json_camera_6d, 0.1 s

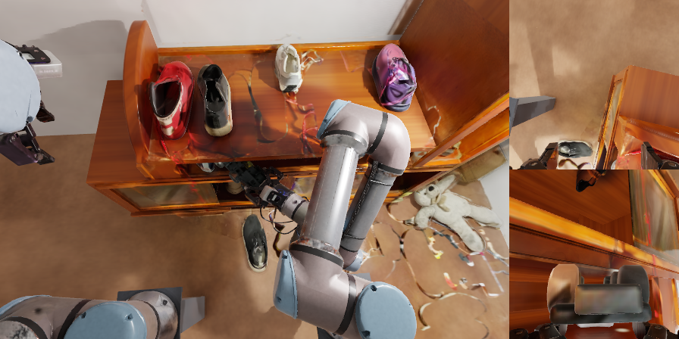R -17 20 918, -73 -50 47, -67 67 -32, 72. L -382 -55 486, -6 42 90, -28 -88 39, 87. Camera 1420, 2 -41 -91
{"right": {"position": [-0.017, 0.020, 0.918], "rotation": [0.155, 0.545, 0.824, -0.667, 0.673, -0.320], "gripper": 0.072}, "left": {"position": [-0.382, -0.055, 0.486], "rotation": [-0.959, 0.229, -0.169, -0.279, -0.877, 0.392], "gripper": 0.087}}

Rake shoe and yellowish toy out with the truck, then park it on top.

{"right": {"position": [-0.022, 0.024, 0.915], "rotation": [0.154, 0.544, 0.825, -0.667, 0.673, -0.319], "gripper": 0.032}, "left": {"position": [-0.382, -0.055, 0.486], "rotation": [-0.959, 0.229, -0.168, -0.278, -0.876, 0.393], "gripper": 0.088}}
